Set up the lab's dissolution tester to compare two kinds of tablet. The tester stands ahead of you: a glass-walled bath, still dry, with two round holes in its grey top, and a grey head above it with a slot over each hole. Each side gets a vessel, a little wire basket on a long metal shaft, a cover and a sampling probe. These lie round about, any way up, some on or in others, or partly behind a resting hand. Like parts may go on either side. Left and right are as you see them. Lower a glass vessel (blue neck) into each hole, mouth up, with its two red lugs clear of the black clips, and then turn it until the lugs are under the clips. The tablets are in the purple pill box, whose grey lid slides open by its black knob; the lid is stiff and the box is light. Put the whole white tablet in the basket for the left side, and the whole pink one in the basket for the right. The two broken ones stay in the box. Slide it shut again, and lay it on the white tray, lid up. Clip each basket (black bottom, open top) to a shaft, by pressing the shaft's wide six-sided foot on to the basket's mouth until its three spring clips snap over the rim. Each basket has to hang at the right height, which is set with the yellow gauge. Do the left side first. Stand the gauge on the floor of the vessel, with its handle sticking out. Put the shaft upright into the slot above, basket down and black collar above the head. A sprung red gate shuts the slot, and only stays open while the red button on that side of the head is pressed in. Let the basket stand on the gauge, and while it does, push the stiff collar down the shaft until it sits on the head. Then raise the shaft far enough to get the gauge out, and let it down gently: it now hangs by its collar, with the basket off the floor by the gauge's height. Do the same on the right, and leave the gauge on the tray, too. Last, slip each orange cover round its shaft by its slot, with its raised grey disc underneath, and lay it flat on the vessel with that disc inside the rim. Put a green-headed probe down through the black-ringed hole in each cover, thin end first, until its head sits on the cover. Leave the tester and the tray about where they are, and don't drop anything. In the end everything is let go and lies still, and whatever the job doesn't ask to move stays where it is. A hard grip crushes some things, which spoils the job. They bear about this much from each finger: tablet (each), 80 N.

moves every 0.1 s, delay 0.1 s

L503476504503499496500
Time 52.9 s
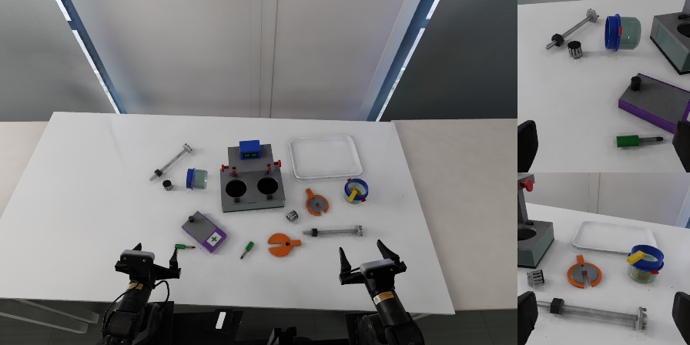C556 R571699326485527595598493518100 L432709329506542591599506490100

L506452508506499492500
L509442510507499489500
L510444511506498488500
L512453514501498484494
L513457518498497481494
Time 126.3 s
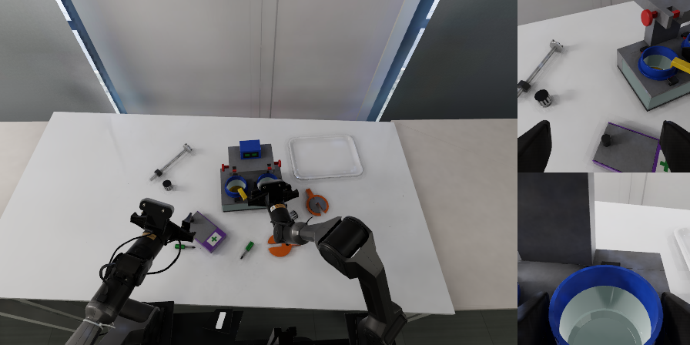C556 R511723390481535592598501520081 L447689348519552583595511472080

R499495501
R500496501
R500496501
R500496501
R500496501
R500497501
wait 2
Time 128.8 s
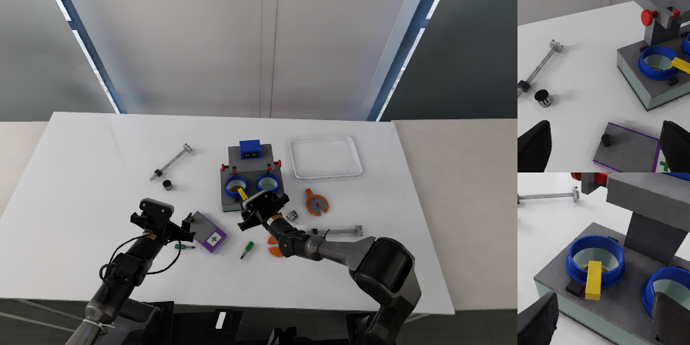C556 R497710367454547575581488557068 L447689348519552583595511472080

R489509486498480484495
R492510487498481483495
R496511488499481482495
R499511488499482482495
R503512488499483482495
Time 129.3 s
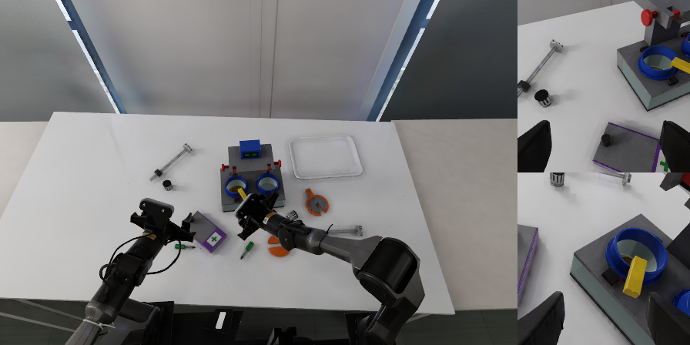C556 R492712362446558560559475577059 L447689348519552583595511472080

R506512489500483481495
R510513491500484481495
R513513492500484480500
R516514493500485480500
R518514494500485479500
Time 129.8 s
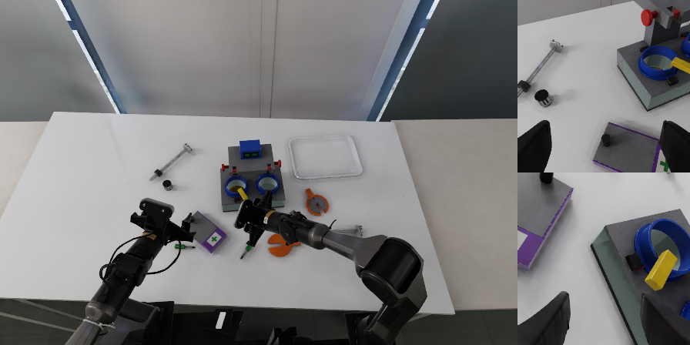C556 R494716358449571548530462588052 L447689348519552583595511472080

R522514496500486479500
R524514497501486478500
R527514499501487478500
R529513500501487478500
R532513502500488477500
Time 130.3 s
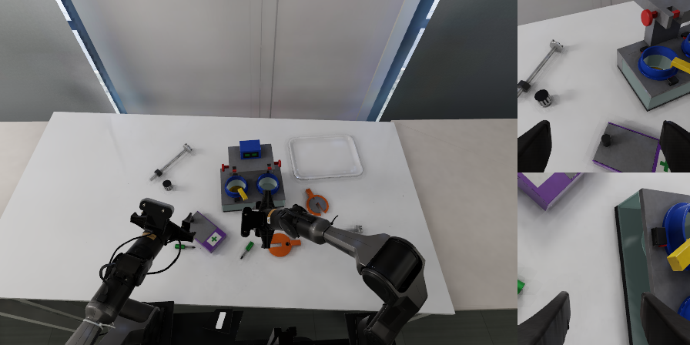C556 R502720356462584540497456590052 L447689348519552583595511472080

R534513502500488477500
R536512503500489476500
R538513504500489476500
R540512506500490475500
R541511506499491475500
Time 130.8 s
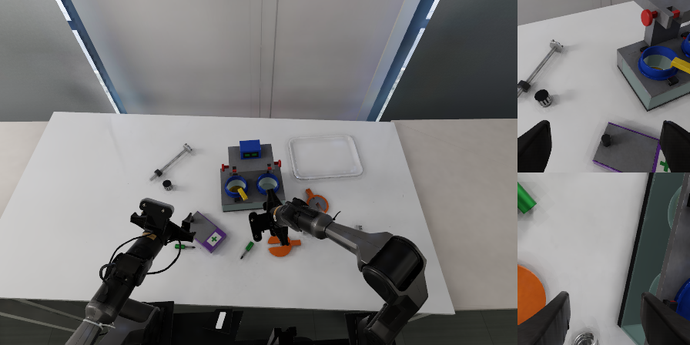C556 R512722357479590538471457586052 L447689348519552583595511472080

R531510504498494482500
R528509503498495484500
R526508503498496485500
R527507504498497485500
R525507503498498487500
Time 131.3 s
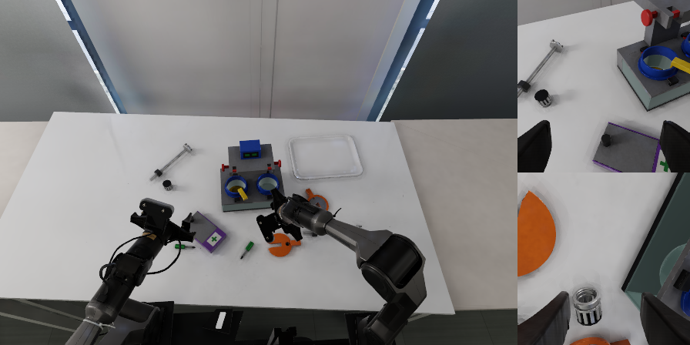C556 R522723359495593537454465581052 L447689348519552583595511472080

R520510503498499490500
R516512502498499492500
R514513502498500493500
R514513502497500493500
R514514502497501494500
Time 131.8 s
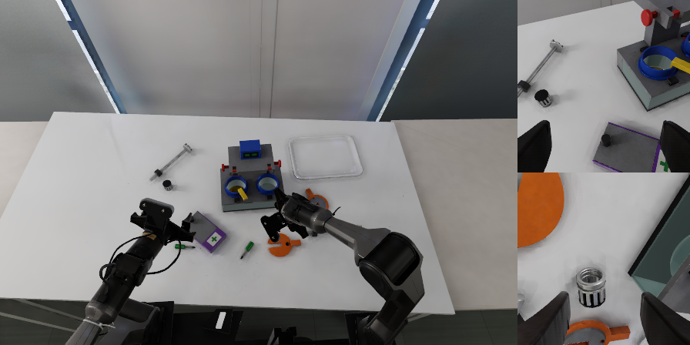C556 R526724361503592538447469579052 L447689348519552583595511472080

R513513502497501494500
R511511501498501495500
R509508499498501496500
R508507499498501497500
R507507498498502497500
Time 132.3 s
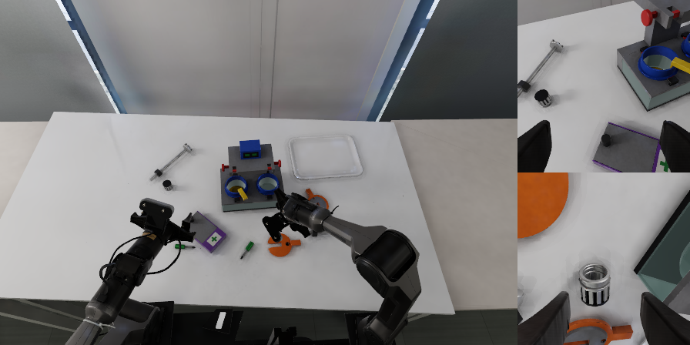C556 R528726362505592538446471579052 L447689348519552583595511472080

R507507498497502497500
R507506498498502498500
R505504498
R503502499
R502502498
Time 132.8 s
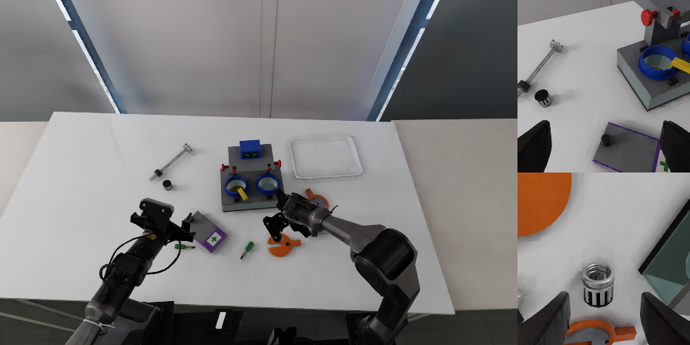C556 R529727362506593537446472579052 L447689348519552583595511472080

R502502498
R502501499
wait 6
R501509502
R502518505499499499500
R502521506
R500518507
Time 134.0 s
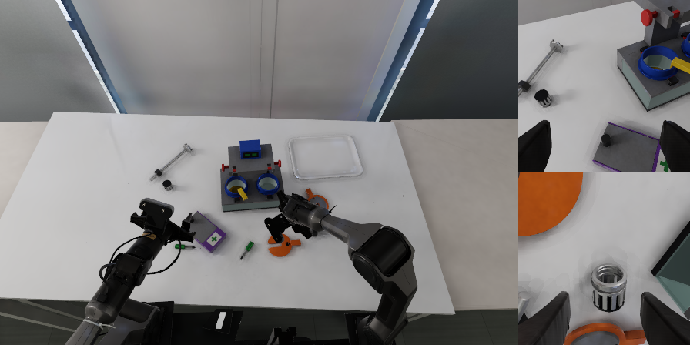C556 R531731362509593535446475581052 L447689348519552583595511472080

R498512507
R497510507
R497506506502499502494
R497503504502499502494
R497501503501499502491
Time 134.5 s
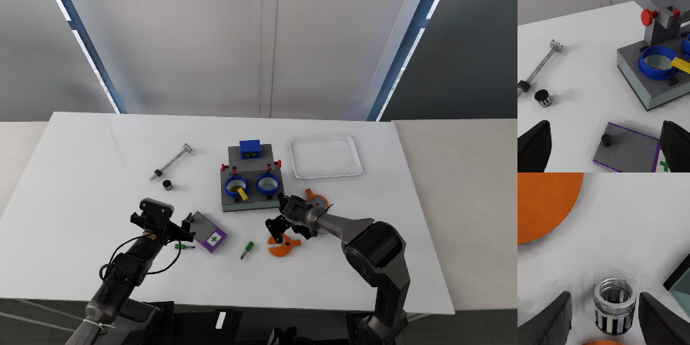C556 R532736364509593535446476580048 L447689348519552583595511472080

R497500503501499501493
R497500503501499501490
R496500502501499501493
R497499502501499501480
R498499502501500501483
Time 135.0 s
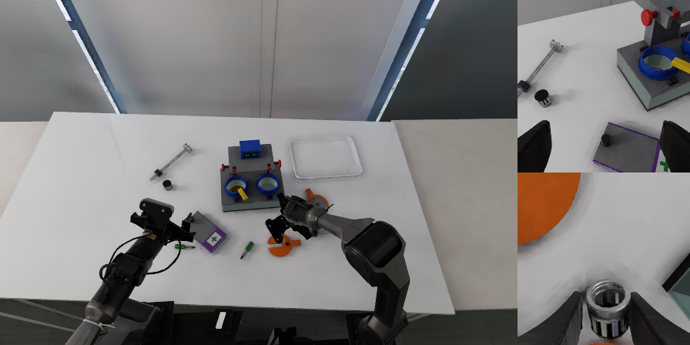C556 R531736364508593535446475580032 L447689348519552583595511472080

R498499501501500500488
R499499501500500500488
R499499501500500500488
R499489500
R499478500
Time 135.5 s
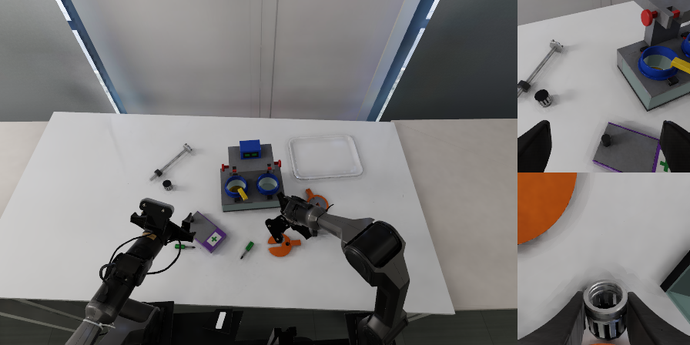C556 R531736365508593536446474580030 L447689348519552583595511472080

R499480500
R499485500
R499492499
R500494499
R499494499
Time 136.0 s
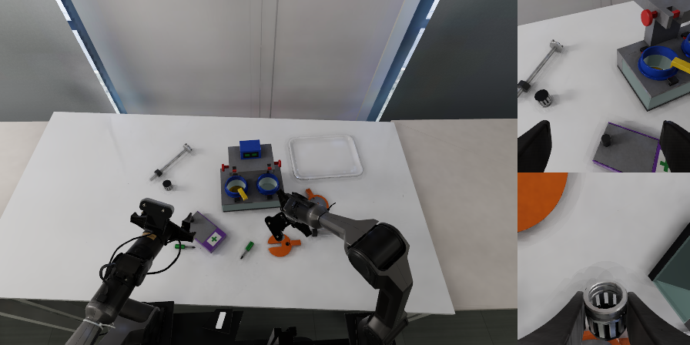C556 R531733365508593536445474580029 L447689348519552583595511472080

R499494500
R499495500
R499497500
hold
hold
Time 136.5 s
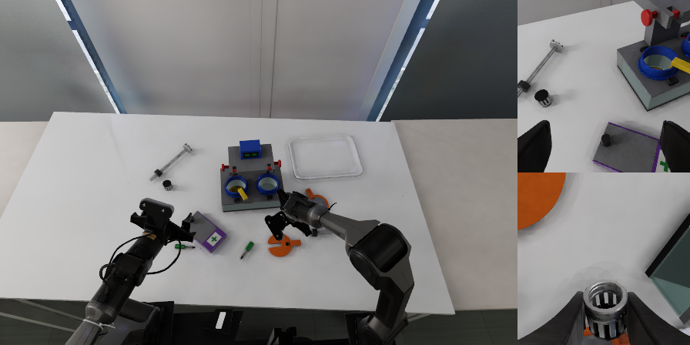C556 R531731365507593536446474580029 L447689348519552583595511472080

hold
R496494499501501503490 L495499514494497503496
R491487498501502505490 L491497528488494505500
R491487498501502505490 L491496529488494505500
R485493496501504509490 L489501532486494504494
R480499495502506513490 L487507535484494504494
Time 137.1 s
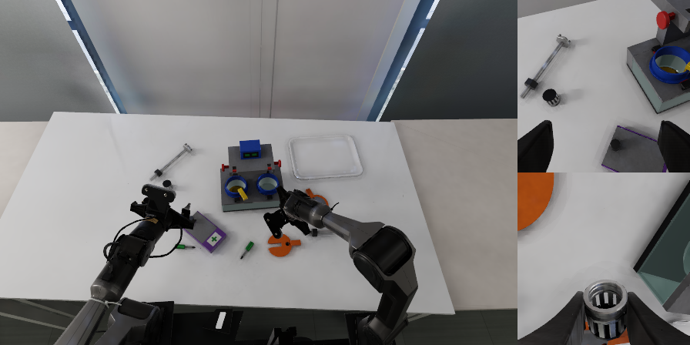C556 R529728365504593537449470581029 L445687355513560579596512475076

R480502495502507513490 L488507531485495503500
R478503495502508515490 L487511532485495502494
R477504494501508515490 L486515533484494502494
R478503494501508515490 L486515533484495502500
R478503494500508515490 L484519532484495501495
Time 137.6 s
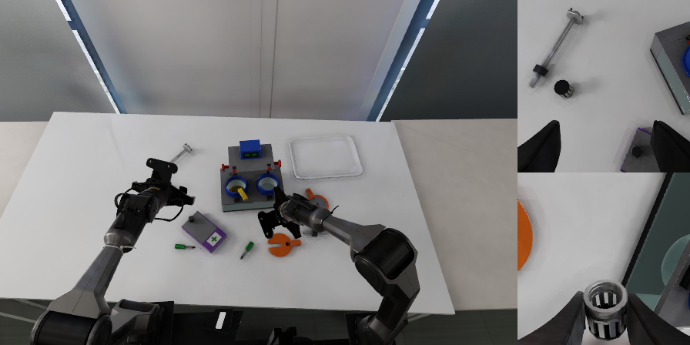C556 R521727364492591540462460584029 L440692369504576565597513479067

R479502494500508516490 L482522531484495501495
R478502494500508516490 L482525531483495500500
R479502494500508516490 L481528529483496499494
R479502494500508516490 L480530527484496498494
R479501494499508516490 L480532525484496498500
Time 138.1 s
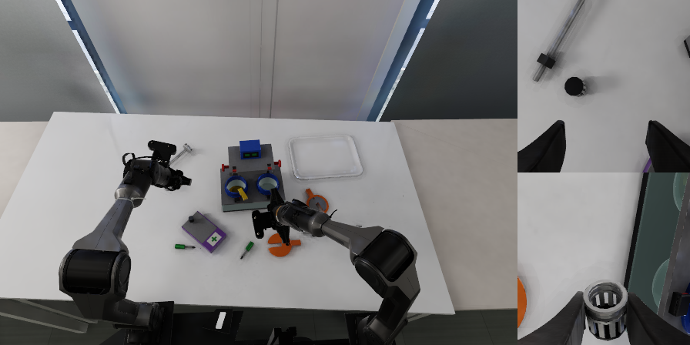C556 R513728362479588542480454586029 L434701382499589546598510483059

R485501495499506512490 L486523517489497498500
R485501495499506512490 L486525515489498498495
R485501495499507513490 L484528515488498497494
R483501494499508515490 L480533518486497496500
R486501495499506512490 L485526512489497497500
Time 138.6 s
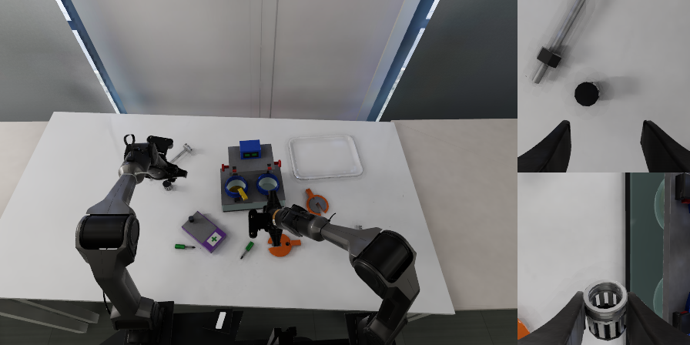C556 R507728361469584544496452588029 L427713391499595531599506484053

R484501494498507514490 L488528509491498497500
R482501493497508517490 L490533509492499497500
R485502494498507514490 L492527507494499497500
R484501494497508516490 L495517503496499498500
R483502493496509518490 L498505501
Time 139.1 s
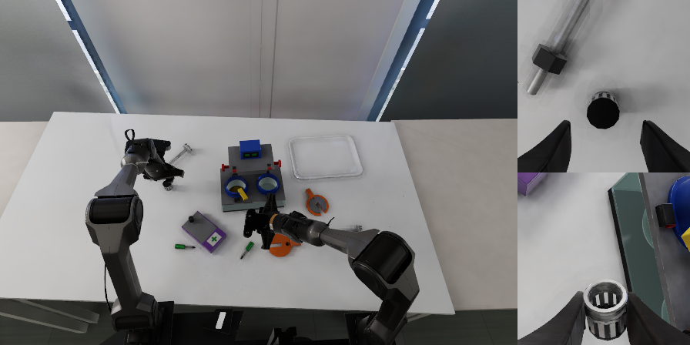C556 R501726359457577547515455588029 L422725395501598519599502486052

R481502492495511521490
R481502491495512523490
R483502492494512523490
R485501493494512523490
R487500493494511523490
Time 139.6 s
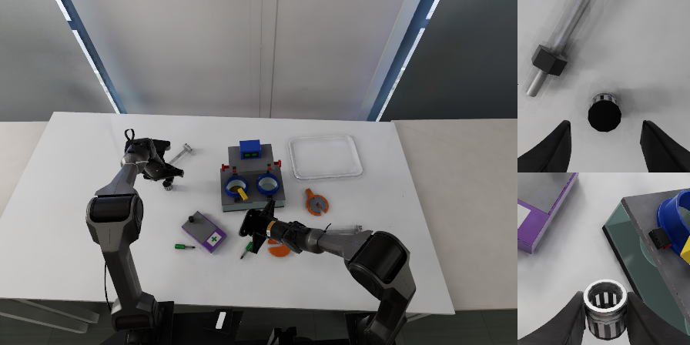C556 R494726356445567550538466586029 L422725395502598519599501486052

R489499493494511523490
R491499493494511523490
R493499493494511523490
R496498493494511523490
R498498493494510523490
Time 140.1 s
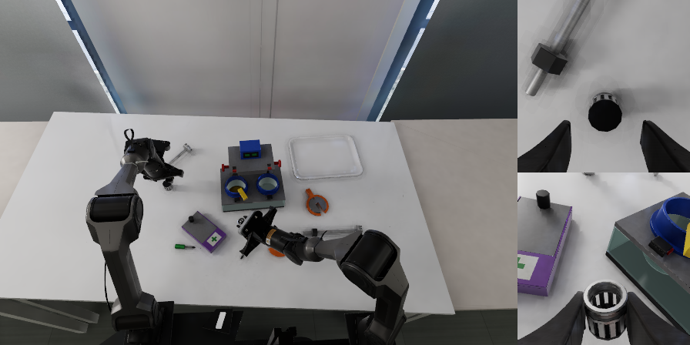C556 R490725354435552556558486580029 L422725395502598519599501487052

R500508495496508518490
R501516496497505513490
R502517497498503508490
R502516497499502504490
R501514498
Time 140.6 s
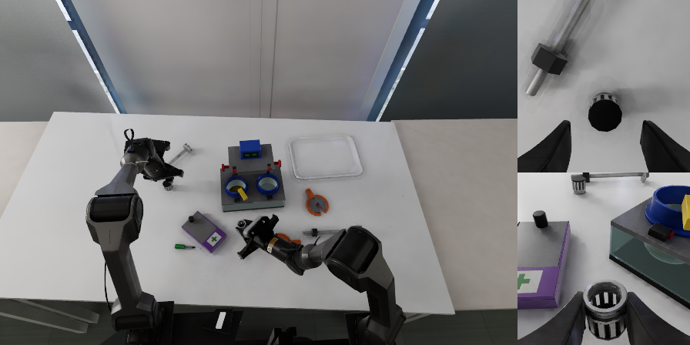C556 R490728353431541560566502575029 L422725395502598519599501487052

R501514498
R501513498
R501511498
R500508498
R500508499
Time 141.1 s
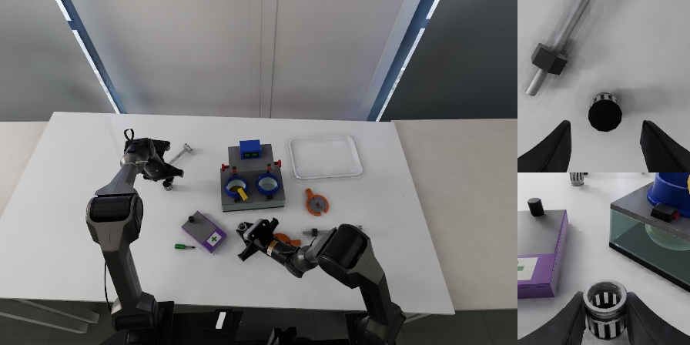C556 R490733353432541560567502574029 L422725395502598519599501487052

R500509499
R500507499
R500504499
hold
hold
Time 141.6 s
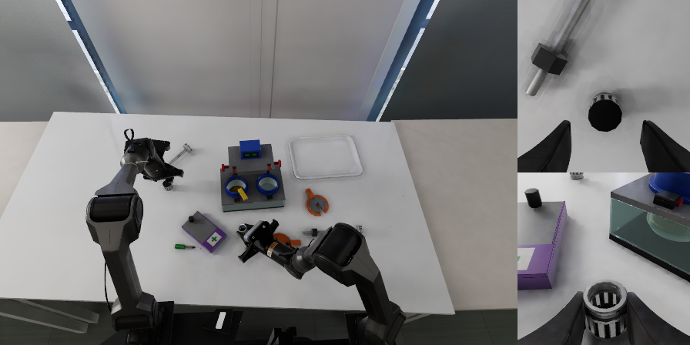C556 R490735353432542560567502574029 L422725395502598519599501487052

hold
hold
hold
R500500499500500501520
R500500499500500501520
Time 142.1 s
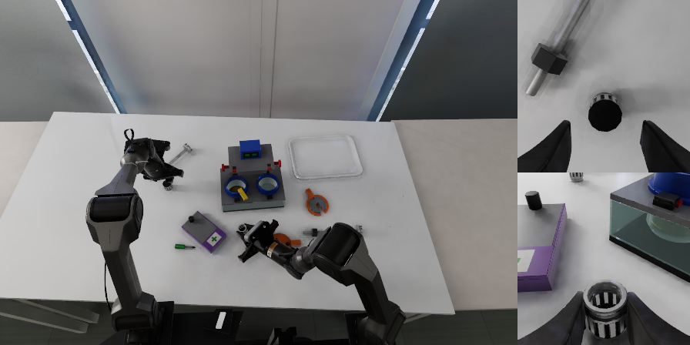C556 R490735353431540560567503574032 L422725395502598519599501487052

R500501499500500500514
R501502499
R501502499
R501502500
R501502500
R501502500
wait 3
R506494495 L500510501
R512487490 L501520501
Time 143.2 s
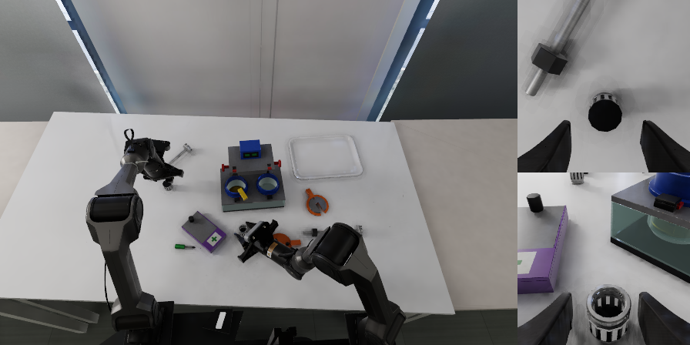C556 R490735352431540560567503574049 L422725395502598519599501487052

R515480488 L501522502
R514476488 L502521501
R509481492 L502514501
R504488496 L503512501
R501493498 L503512501
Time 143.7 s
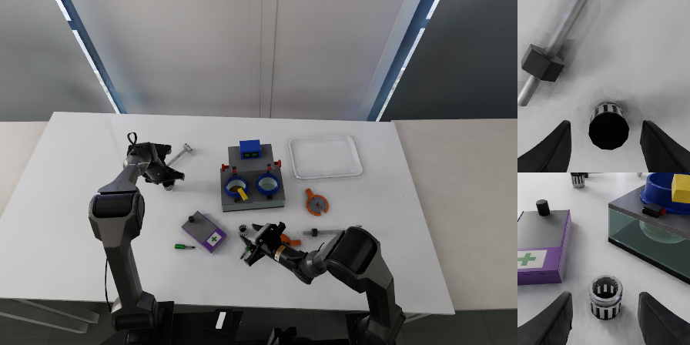C556 R495729348431540560567503574049 L422732396502598518599501487052

R500496499 L504510500500500500494
R500496500 L504507499500500500494
R499496500 L504505499500500500491
R499496500 L503504499500500500493
R499496500 L503504499500500500490
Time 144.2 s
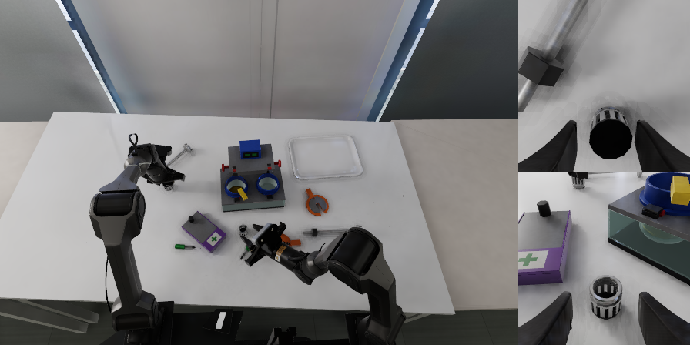C556 R495729348431540560567503574049 L422733396502598519599501487043

R500497500 L503504499500500500493
L502504499500500500480
L502503499500500500482
L501501500500500500489
L501501499500500500489
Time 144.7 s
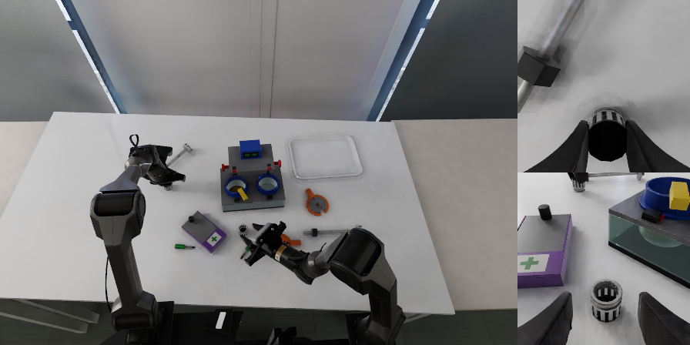C556 R495728348431540561567503574049 L422734396502598519599501487029

L501501499500500500489
L501497499
L500493499
L500491499
L500488499
L500486499
L500483500
L499481502
L499482504
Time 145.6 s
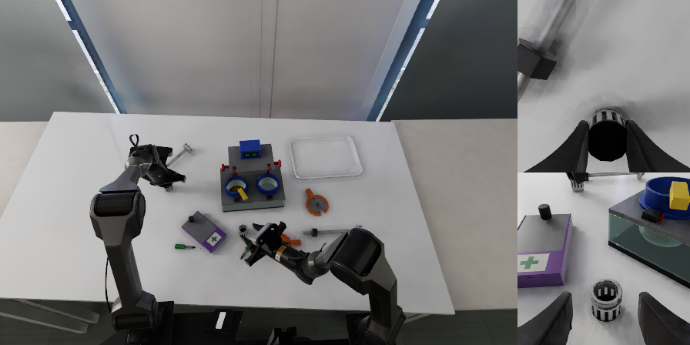C556 R495728348431540561567503574049 L422734395502599517599500487028

L498485504
L498487503
L498487503
L498489503
L499493502
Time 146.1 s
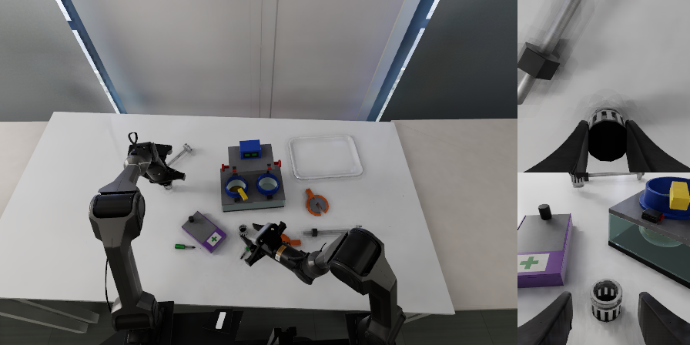C556 R495728348431540561567503574049 L423731396502598518599500487028

L499497501
hold
hold
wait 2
R510499511496506499500 L506489494502499501490
R521497522492513499500 L512477489505499502490
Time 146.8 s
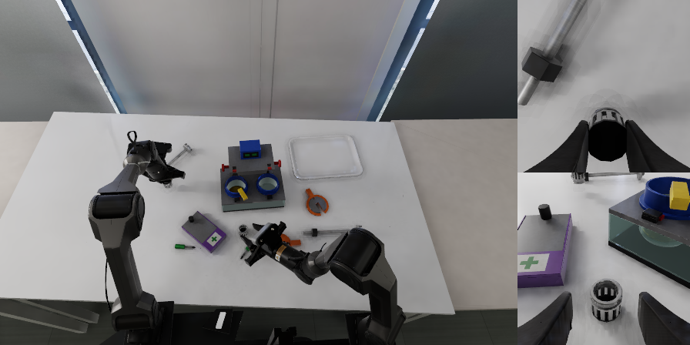C556 R495728348431540561567503574049 L423729396502598519599500487028

R525497525490516499500 L519474480509498502490
R526497525489517501500 L524478475513498502490
R522496522490515502500 L525484472515498502490
R522495520490515502500 L525487472516498501490
R522494518490515503500 L526488472517499500490
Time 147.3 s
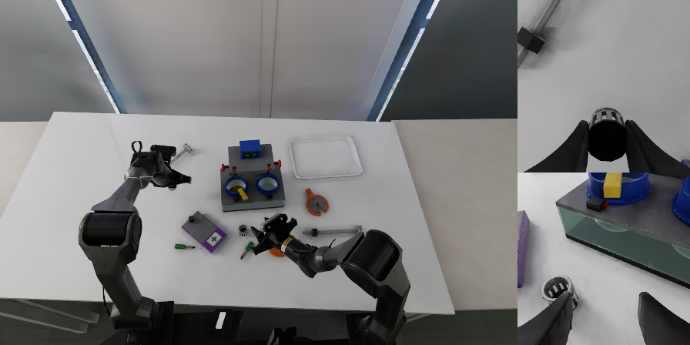C556 R505727354444550566579510560049 L431719386499595532599504490028

R520495516491514503500 L523490475517499499490
R521495514490515504500 L525492476517500496490
R522495513488516504500 L527492475518501495490
R518495511490514504500 L523494480516502495490
R519495509489514505500 L525493480516503493490
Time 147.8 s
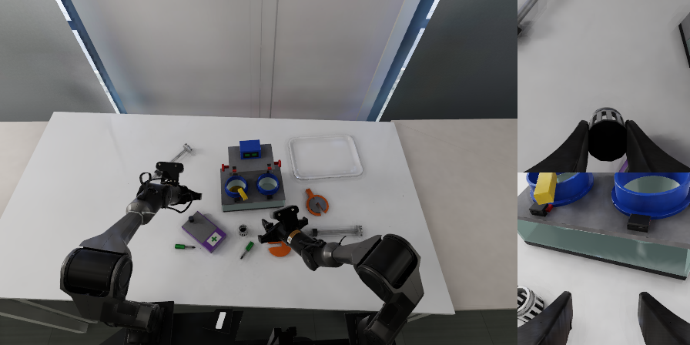C556 R514726358455558568589519542049 L441714374503585552600502491028

R520494508488515506500 L528493479517504490490
R515494507490512506500 L523494484514503492490
R515495505489513507500 L525493484514503489490
R516494503487514508500 L529491482514504487490
R512494503490511507500 L523493487511504490490
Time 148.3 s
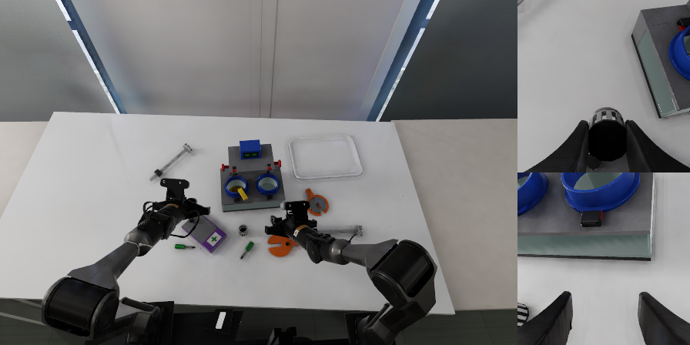C556 R521725359463566565593529523049 L451711366515572567599493486028

R512494501489512508500 L525492486511505487490
R512493499487512509500 L530490484511506484490
R509494500490510507500 L524492487509505488490
R508493498489511508500 L527490486508507487490
R508492496488511509500 L531488484509509485490
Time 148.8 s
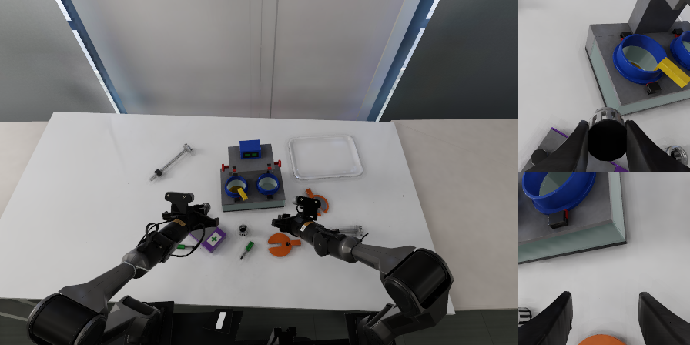C556 R526724356466574558591541502049 L462707359531558575595479477028

R506492498491509508500 L525490487507506487490
R505491496490509509500 L528488486506508486490
R505490494488510511500 L531485484506509485490
R504491496490508509500 L524489487505507487490
R501490495489509511500 L527487485505509486490
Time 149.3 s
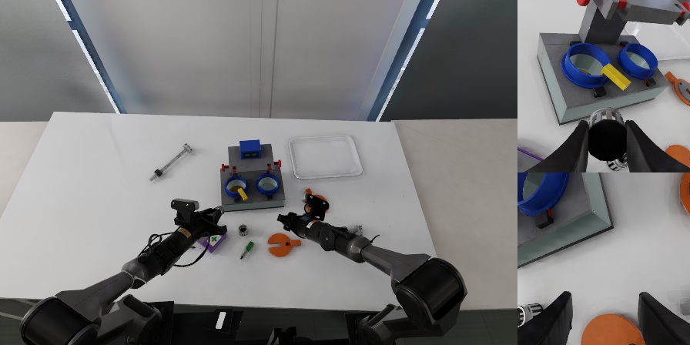C556 R529721353464578551585550483049 L474702353549544575586463465028

R500488493488509512500 L530485483504510484490
R499489495491507510500 L525488485503509487490
R498487494490507511500 L527486484502510486490
R498485492488508513500 L530486482501511485490
R497487494490507511500 L526489485500509488490
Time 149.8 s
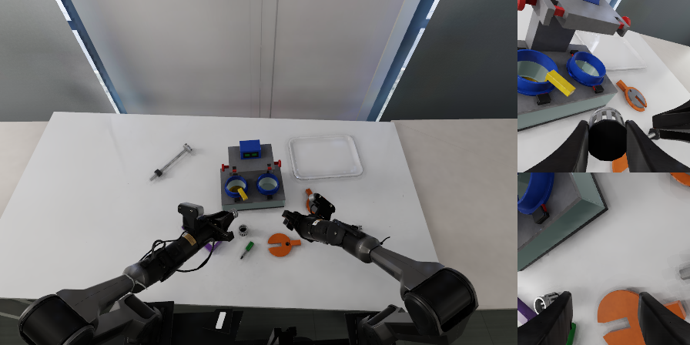C556 R529718349458580543575558468049 L484695348565530569573449454028

R495485493490507513500 L527489484500510487490
R495482491489507514500 L529487482499511486490
R495484494491506512500 L525489485500510488490
R493481492490506513500 L526487484499511488490
R492477490488506516500 L529485484498512487490
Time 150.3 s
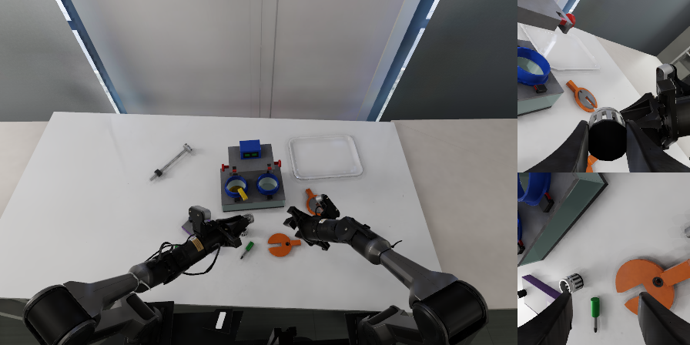C556 R528713344449578537564563455049 L494691342577520561558438447028

R490471488487507519500 L533482482498514485490
R489469487486506521500 L535480481497514484490
R487466486486505521500 L524486486498510489490
R487464486486504522500 L513492493499505494490
R487460487487504523500 L505498498500502497490
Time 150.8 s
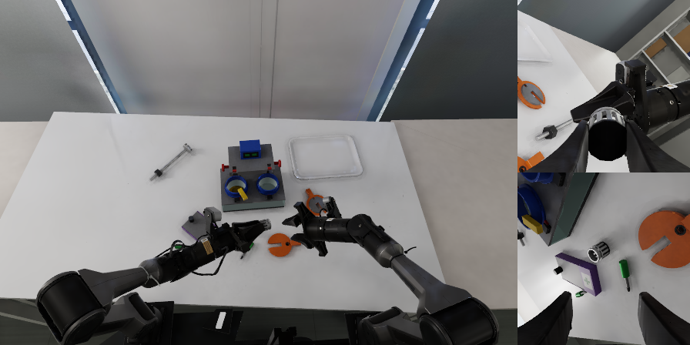C556 R524703339434569529543567440049 L505685336587508548538428442028

R488460488489503522500 L503500499
R491470493492502516500 L502500500
R493473495494501514500
R495475496495501513500
R495475496495501512500
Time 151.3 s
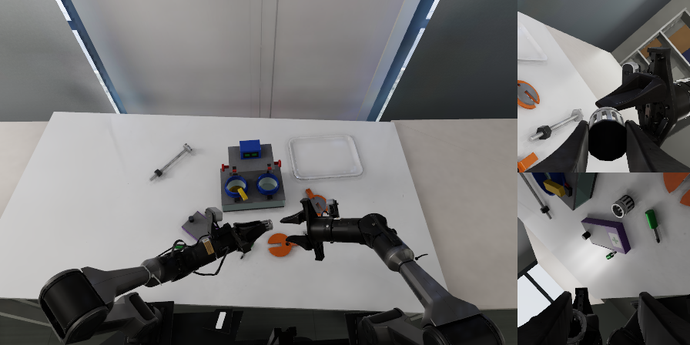C556 R521692334420555524526567430049 L505685336588507547536427442028

R496477497495501511500
R497482498496501509500
R495486500497501507500
R492488501498501506500
R490490501498500506500
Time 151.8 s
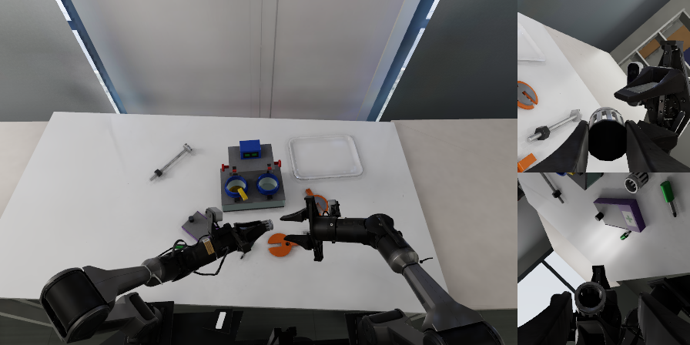C556 R520686333415547523517566427049 L506684336588506546536427441028

R489491501498500506500
R490493502498500505500
R493496502499500503500
R496498503
R498499504
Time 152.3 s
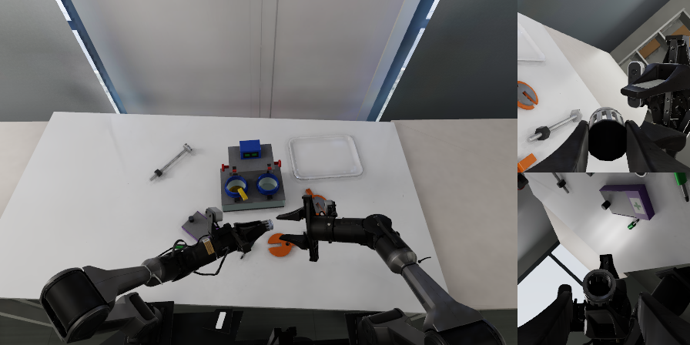C556 R517684332412543522514566426049 L506684336588506546536427441028

R498499504
R498499504
R498499504
R499499504
R499498503
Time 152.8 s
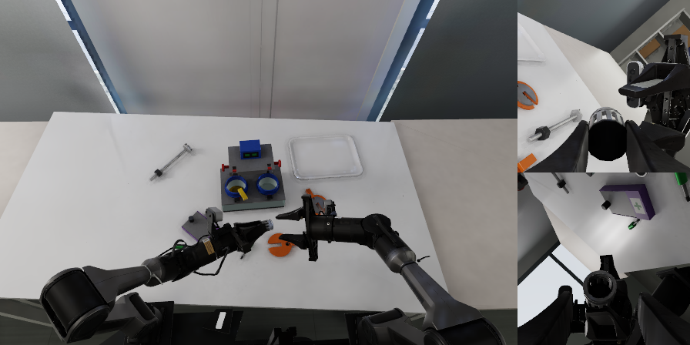C556 R516684333412543522514566426049 L506684336588506546536427441028

R499499502
R500499501
hold
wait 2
R494503501499499502500
R489505503499498503500
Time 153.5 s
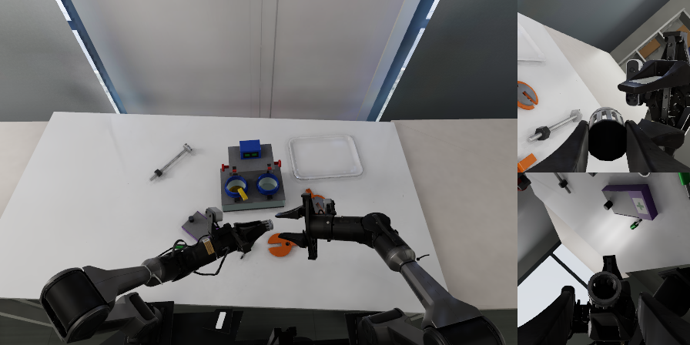C556 R516684333412542522513566426049 L506684336588506546536427441028

R487506504500498503500
R491505503
R492504503
R492503502
R492504502
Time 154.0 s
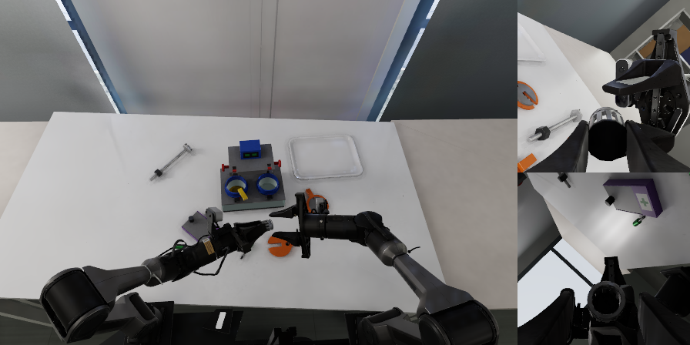C556 R512686335411540520513566426049 L506684336588506546536427441028

R492503502
R492503502
R494502502
R497501501500500501494
R498500501500500501494
